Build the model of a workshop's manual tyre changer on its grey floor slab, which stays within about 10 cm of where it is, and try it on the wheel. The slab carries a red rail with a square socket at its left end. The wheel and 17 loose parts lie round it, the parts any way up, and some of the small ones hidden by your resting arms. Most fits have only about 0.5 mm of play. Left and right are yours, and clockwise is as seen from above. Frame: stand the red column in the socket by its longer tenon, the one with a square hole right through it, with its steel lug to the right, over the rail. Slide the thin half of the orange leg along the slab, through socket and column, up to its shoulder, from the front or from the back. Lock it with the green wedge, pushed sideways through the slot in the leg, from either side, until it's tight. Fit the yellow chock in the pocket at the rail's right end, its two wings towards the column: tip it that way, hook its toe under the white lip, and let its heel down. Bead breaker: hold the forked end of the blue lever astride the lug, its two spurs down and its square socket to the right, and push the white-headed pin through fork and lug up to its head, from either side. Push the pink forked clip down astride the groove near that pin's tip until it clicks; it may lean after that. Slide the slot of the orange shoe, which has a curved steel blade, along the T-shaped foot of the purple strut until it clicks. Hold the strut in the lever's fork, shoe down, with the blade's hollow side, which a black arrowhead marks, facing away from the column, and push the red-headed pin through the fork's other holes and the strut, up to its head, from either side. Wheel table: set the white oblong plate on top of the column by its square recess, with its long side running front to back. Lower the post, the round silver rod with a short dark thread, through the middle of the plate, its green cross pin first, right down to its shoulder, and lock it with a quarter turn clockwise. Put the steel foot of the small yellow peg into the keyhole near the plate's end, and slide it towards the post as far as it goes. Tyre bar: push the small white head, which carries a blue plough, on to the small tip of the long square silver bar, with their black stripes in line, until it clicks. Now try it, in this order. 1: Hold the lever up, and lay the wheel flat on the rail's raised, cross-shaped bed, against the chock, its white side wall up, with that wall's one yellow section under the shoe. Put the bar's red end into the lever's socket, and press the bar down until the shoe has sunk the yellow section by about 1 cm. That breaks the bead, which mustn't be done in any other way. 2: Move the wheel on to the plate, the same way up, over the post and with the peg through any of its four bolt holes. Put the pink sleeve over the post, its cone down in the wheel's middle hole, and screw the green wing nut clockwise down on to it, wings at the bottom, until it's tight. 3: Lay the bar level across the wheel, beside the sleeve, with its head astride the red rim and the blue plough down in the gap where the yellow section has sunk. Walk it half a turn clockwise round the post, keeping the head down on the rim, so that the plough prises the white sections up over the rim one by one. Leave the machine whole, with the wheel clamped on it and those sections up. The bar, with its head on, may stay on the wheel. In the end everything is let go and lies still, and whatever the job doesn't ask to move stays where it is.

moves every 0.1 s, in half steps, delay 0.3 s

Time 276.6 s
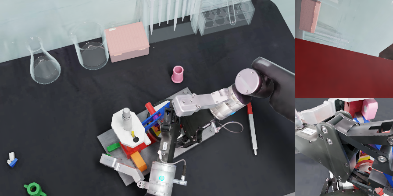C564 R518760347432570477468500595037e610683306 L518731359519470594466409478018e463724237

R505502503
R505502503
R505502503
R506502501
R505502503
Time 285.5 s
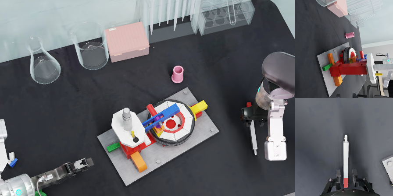C564 R572762358501600501400501498026e621664306 L467741324577543547547412504026e408688219

R500518502
R500518500
R502510500500500500475
R500504500500500500475
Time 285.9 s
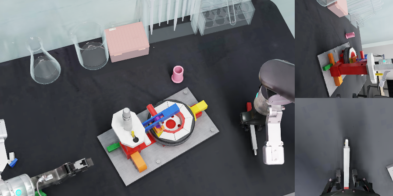C564 R572768358500600501400501498026e620666306 L467741324577543547547412504026e408688219

R500500500500500500487
R500500500500500500491
R500500500500500500491
R500500500500500500491
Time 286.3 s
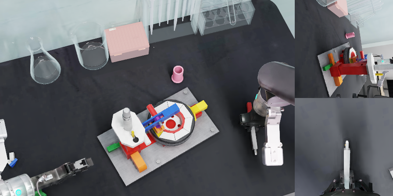C564 R572770358501600501400501498011e620667306 L467741324577543547547412504026e408688219

R500490500
R500480500
R500448502
R499420504
R496442507
R496478507
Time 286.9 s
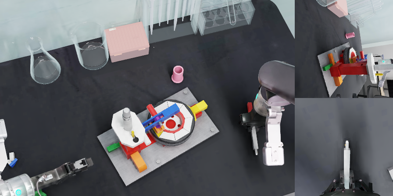C564 R573767357501600500400501497011e621666306 L467741324577543547547412504026e408688219

hold
hold
hold
R486476497497502503491
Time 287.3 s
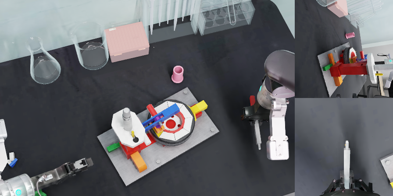C564 R572759357501600501400501497011e623661305 L467741324577543547547412504026e408688219

R473454492495504505491
R447428489484516519491
R426416482471528531491
R423412487468532534491
R421414485466532536491e481464510
R422416483466532536491e484464509
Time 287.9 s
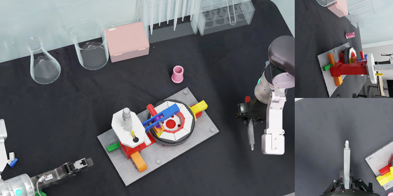C564 R562746353487598487401488511010e622658306 L467741324577543547547412504026e408688219

R427418486467532532491
R428424484464532533491
R426426482464532535491
R430432481464532535491
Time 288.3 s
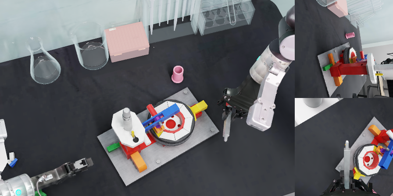C564 R545728348456584468413470539010e619654307 L467741324577543547547412504026e408688219

R437436480464532535491e516500491
R443442481462532535491e521502488
R450450483462532533491
R468468487469526528491
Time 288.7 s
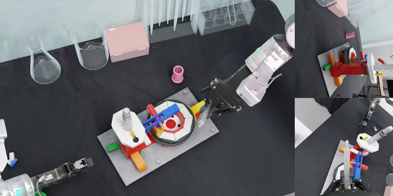C564 R529712344428558462436463567010e621655306 L467741324577543547547412504026e408688219

R484486490475520521491
R495496497488510510491
hold
hold
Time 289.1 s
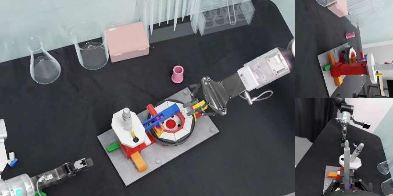C564 R521704342411533468458470586010e625657304 L467741324577543547547412504026e408688219

hold
L485496503495502515500
L471492504490504528500
L438480511488508545500
L406482517484508556500
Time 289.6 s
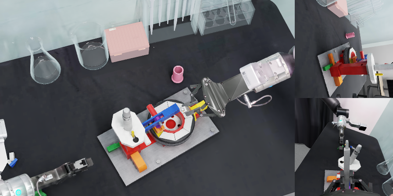C564 R521705342411532468459470586010e626658303 L466742324576546546549413505026e408688220

L388486525487504561500
L384500524489504561500e490460547
L391516523489502559500e494466546
L389526523491500561500
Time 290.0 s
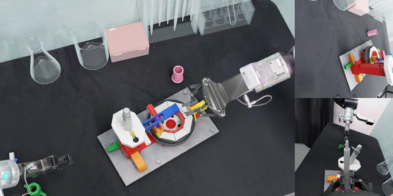C564 R521705342411532468459470586010e626658303 L446741326551578535580442512026e406681226

L401546522491498559500
L414562520492496556500
L448566515495496534500
L477562511497498512500e509502526
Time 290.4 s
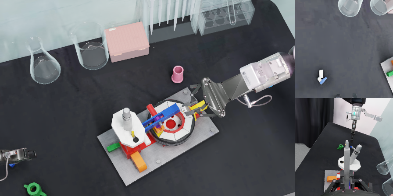C564 R521705342411532468459470586010e626658303 L422748330510595529597485516026e406678234

L493538503e502492517
L498510500
L503498505
L504500501
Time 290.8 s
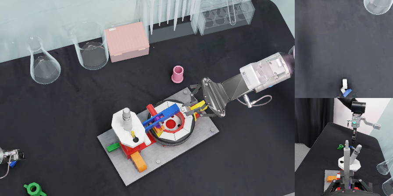C564 R521705342411532468459470586010e626658303 L413759332494596526598501519026e408679239

L504500501
L506500501
L506500501
hold
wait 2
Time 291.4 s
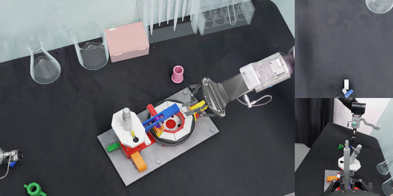C564 R521705342411532468459470586011e626658303 L414759332494596526598501519026e408679240

L498522520
L493546540500502502500
L496542530
L497524514
L494516507e501488513
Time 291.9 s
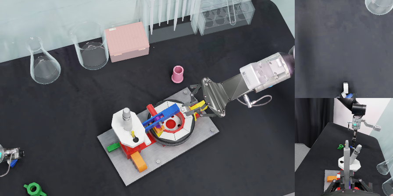C564 R521705342411532468459470586011e626658303 L413763336494596527598501518026e409680243

L497516505e499484512
L493514505
L495508503500500500474
L498504500500500500474
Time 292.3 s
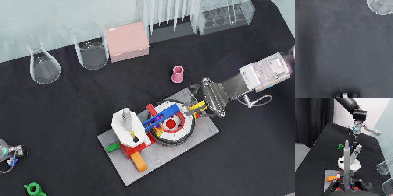C564 R521705342411532468459470586011e626658303 L413768338494596526598501518026e411681247

L498502500500500500485
L498500500500500500491
L498500500500498500491
L498500500500498500491
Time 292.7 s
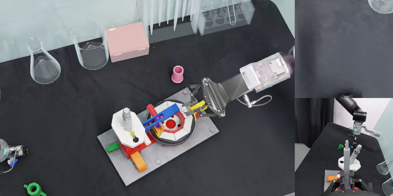C564 R521705342411532468459470586011e626658303 L413769339494596526598501517010e411680248

L498490502
L498480502
L498448502
L498422500
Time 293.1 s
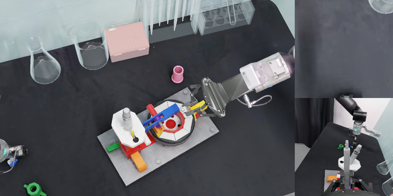C564 R521705342411532468459470586011e626658303 L413769339494596526598501518010e411679248

L497444503e485468493
L497480503e492480500
L497498497
hold
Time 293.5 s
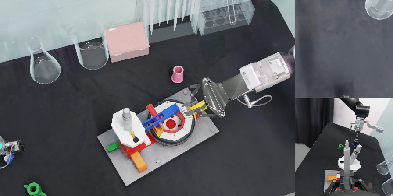C564 R521705342411532468459470586011e626658303 L413758339494596526598501518010e410677247

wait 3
R500510508505496495491
R501520516511492488491
R498520518534488487491
R499516516554486487491
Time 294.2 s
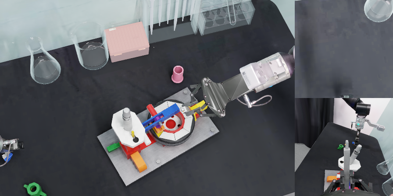C564 R522705342411533468458470586011e626658303 L413758339494596526598501518010e409675247

R497506512559488490491 Le497482505
R498502510559488492491 Le497478505
R499500506559488492491 L513476499
R497500503559490492491 L536456495
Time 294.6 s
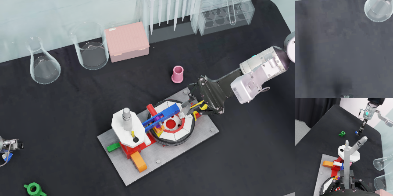C564 R522711346419553475447449568011e625655304 L413758339494596526598501518010e409674247

R500500502559490492491 L569436492508496493491
R498498502559490492491 L590428489515488489491
R498496502559490492491 L603432486519488488491
R496496499559490490491 L608438482519490486491
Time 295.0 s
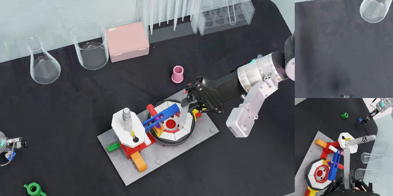C564 R522713348424565496438430535011e630651300 L420750338495596528598499520010e407671245

R498498500559490490491 L613448477519492486491
R497498497559490492491e524518476 L615454478519494486491
R497500495546492494491e518520481 L622462475518500483491
R496502491531494497491 L622466475518506483491
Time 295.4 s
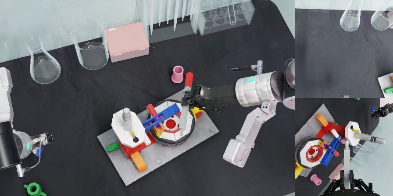C564 R522713350429567522431428497011e635652295 L441736336500591542595487528010e405669240

R499502494517496498491 L622472473518512483491
R499504494 L626474474516516481491
L630482475515524477491e509530504
L632486477516530475491e511534504
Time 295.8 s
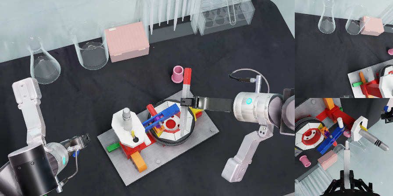C564 R522712350430562536429434477011e638654292 L462728333509584554594474524010e405670238

L633496473512536472491
L634498476512542472491
L631506479511548470491
L631514483507552467491
